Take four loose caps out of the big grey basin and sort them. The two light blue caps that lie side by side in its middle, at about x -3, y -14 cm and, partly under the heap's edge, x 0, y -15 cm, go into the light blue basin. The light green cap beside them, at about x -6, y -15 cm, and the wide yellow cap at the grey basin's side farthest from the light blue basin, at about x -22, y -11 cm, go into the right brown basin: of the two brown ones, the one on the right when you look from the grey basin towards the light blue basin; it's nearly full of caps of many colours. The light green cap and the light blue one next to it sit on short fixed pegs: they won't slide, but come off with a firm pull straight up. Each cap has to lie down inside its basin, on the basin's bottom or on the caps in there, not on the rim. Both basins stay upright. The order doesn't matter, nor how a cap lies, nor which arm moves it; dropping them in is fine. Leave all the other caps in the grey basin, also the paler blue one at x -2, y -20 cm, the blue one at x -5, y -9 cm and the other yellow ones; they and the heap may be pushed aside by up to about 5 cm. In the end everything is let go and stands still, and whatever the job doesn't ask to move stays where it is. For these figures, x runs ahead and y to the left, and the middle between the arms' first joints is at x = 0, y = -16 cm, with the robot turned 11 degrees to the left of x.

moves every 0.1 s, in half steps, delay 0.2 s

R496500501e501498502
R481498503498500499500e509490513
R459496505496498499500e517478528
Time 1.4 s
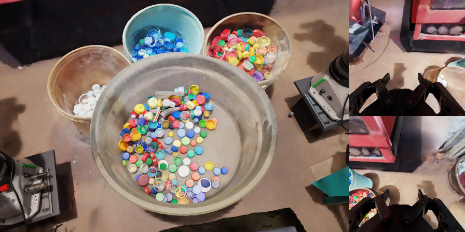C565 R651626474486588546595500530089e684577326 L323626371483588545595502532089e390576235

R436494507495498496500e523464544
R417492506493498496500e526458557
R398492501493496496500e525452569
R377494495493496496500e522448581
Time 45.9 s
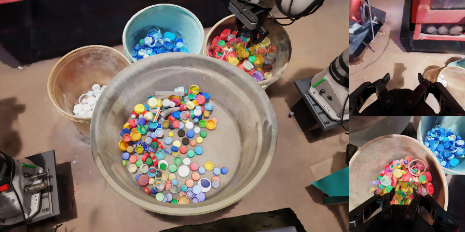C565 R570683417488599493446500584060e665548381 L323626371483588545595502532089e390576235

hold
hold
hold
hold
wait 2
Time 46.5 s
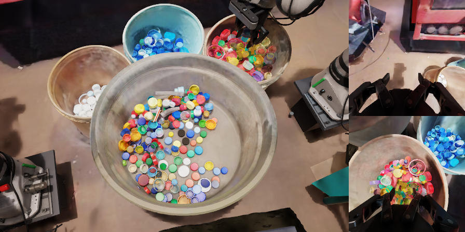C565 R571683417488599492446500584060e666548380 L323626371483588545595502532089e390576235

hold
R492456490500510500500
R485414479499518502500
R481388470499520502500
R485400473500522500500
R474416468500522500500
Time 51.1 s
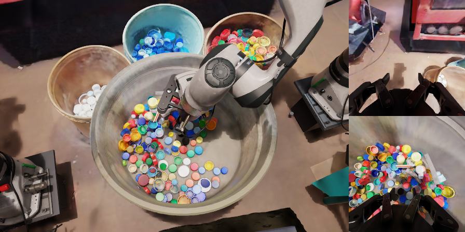C565 R507693337476597509536500593060e610569385 L323626371483588545595502532089e390576235

R496502501
hold
hold
hold
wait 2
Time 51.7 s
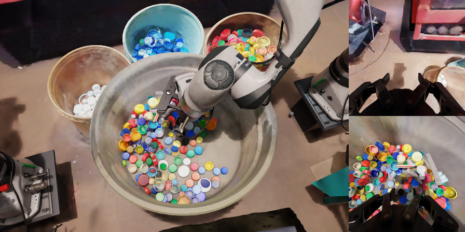C565 R507695337476597509536500593060e609570385 L323626371483588545595502532089e390576235

hold
hold
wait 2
R499514498500500500473
R499526496500500500473
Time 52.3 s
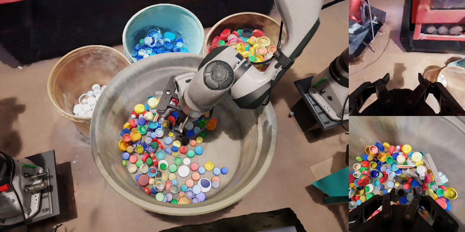C565 R507695337476597510537500593060e608570385 L323626371483588545595502532089e390576235

R497536495500500500475
R497534497500500500485
R498518499500500500494
R498514499
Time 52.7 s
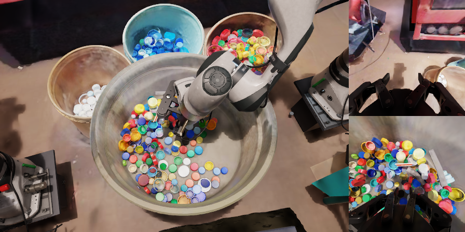C565 R507700336476597510537500593036e606573384 L323626371483588545595502532089e390576235

R499516502
R500516508
R501514513
R501512513
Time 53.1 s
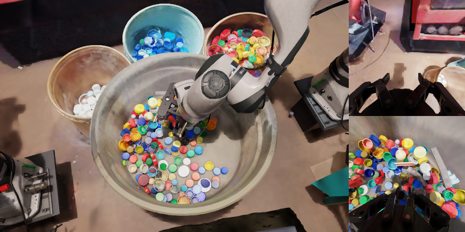C565 R506703336476597510537500593033e604574384 L323626371483588545595502532089e390576235

R502510517
R502510523
R501510525
R502510530
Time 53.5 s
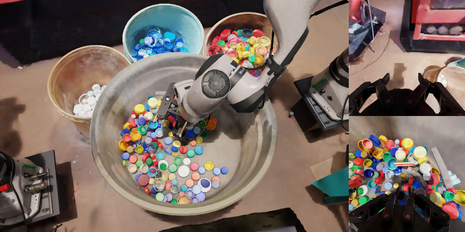C565 R506703336475597509537501593033e604574384 L323626371483588545595502532089e390576235

R504510530
R507512527
R508512523
R507512519
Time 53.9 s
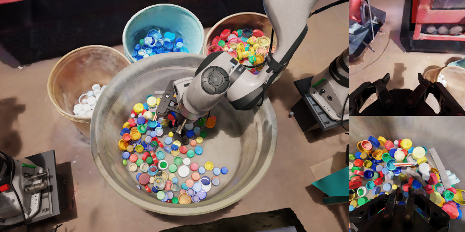C565 R505703338475596509536501593033e605574385 L323626371483588545595502532089e390576235

R507512519
R507512519
R507512519
R507512519
R507512519
R507512519
R507512519
R507512519
R507512519
R507512519
R507512519
R504504509
R498496499
R500496494
R501498488
R503500488
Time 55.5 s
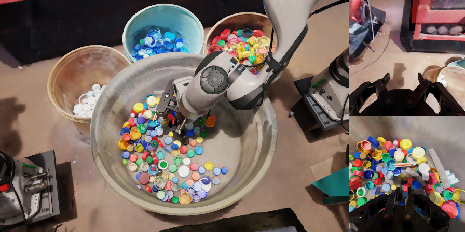C565 R505702339476597510537500593033e605574385 L323626371483588545595502532089e390576235

R504508493
R504514495
R501510498
R498506499
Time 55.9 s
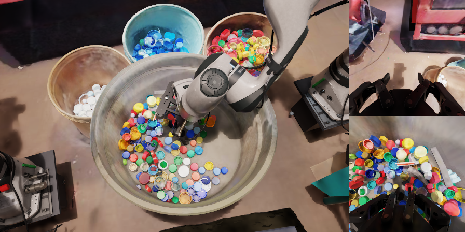C565 R506703337476597510537500593033e604574384 L323626371483588545595502532089e390576235

R500504500
R500504500
hold
hold
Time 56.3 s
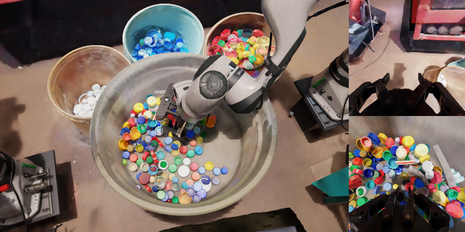C565 R506704337476597510537500593033e603575384 L323626371483588545595502532089e390576235

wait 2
R500500506
R503500513
R503500513
R504498516
R502498517
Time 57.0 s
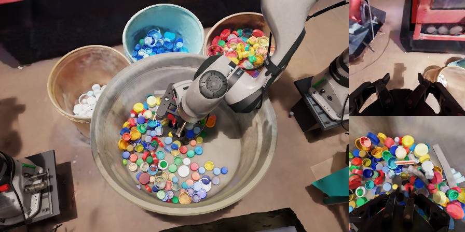C565 R506705337476597509537500593033e603575384 L323626371483588545595502532089e390576235

R501498519
R503500519
R502500517
R502498515
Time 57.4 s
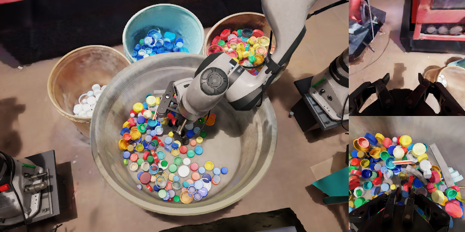C565 R506705339476597509537501593033e604575385 L323626371483588545595502532089e390576235

R499498512
R499498510
R499498510
R499498510
R500498508
R500498508
R500498508
R500498506
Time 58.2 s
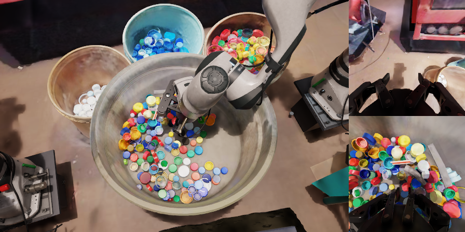C565 R506705340476597509537500593033e604574385 L323626371483588545595502532089e390576235

R498500506
R498500506
R498500506
R498500506
R498500506
R498500506
R498500506
R498500506
R498504501
R498510499
R496512499
R496516499
R494516498
R496516499
R496514499
R494510500
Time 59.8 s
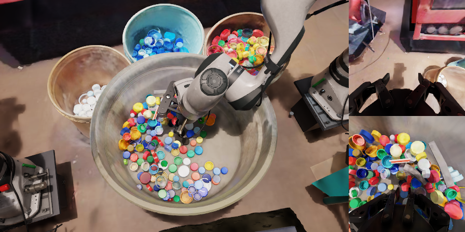C565 R507707340477597510537499593033e603575385 L323626371483588545595502532089e390576235

R494506498
R496504499
R496504499
R496504499
R496504499
R496504499
R496504499
R496504499
R496504499
R496504499
R496502499
R496502499
R496502499499500502481
R496502499499500502481
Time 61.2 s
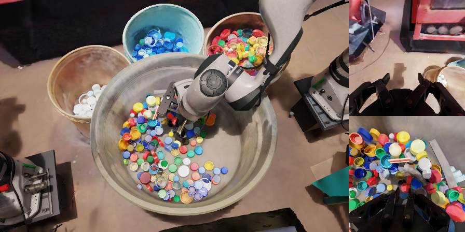C565 R506708340477597510537500593033e603576385 L323626371483588545595502532089e390576235

R497502497499500502484
R500502494498500499491
R500502494498500499491
R500502494498500499491
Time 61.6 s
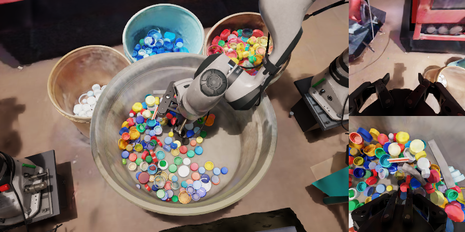C565 R506708341476597510537500593023e603576385 L323626371483588545595502532089e390576235

R500502494
R500502494
R500502494
R500502494
R500502494
R500502494
R500502494
R500502494
R500502494
R500502494
R500502494
R500502494
R500502494
R500502494
R500502494
R500502494
R500502494
R500496494
R500490494
R500474494
R501460496
R502426507
R502402515
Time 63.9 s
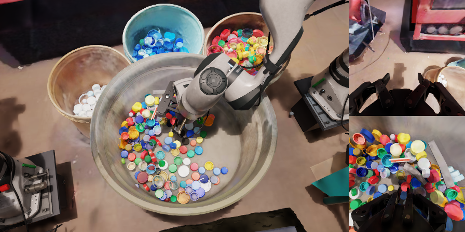C565 R505706340476597509537500593023e604574385 L323626371483588545595502532089e390576235

R500394531
R505410535
R502422546497500495490
R500422554497500495490
